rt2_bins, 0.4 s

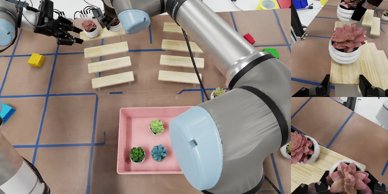R 758 127 226, 32 21 -93, 55 -83 0, 62. L 744 283 177, 13 -76 -64, -98 -17 0, 51. Camera 165 -18 802, 41 3 -91, -1 -100 -4

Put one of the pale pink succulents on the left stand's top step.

0 133 131 121 128 128 128 191 128 128 128 128 128 128 222
